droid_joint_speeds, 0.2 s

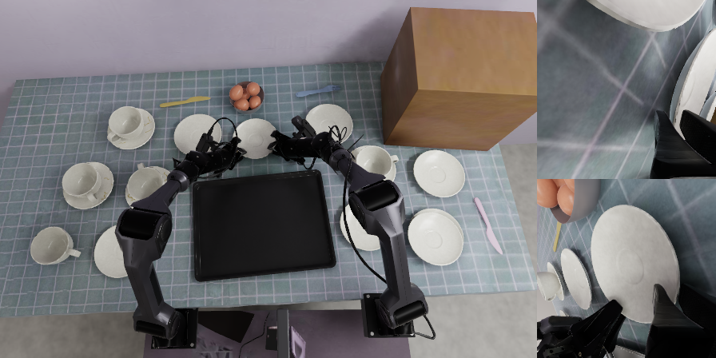R joints 19 131 -92 66 32 -2, 496 -20 24, 37 61 -70, -37 -59 -71, 18. L joints -16 120 -78 -62 23 -2, 484 87 22, 47 -54 -70, 48 -52 71, 19. Camera -7 5 1033, 37 0 -93, -5 -100 -2

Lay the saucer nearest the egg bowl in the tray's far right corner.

[0.00, 0.01, -0.01, 0.00, 0.01, 0.00, 0.82, 0.00, 0.00, -0.01, 0.00, 0.01, 0.00, 0.82]
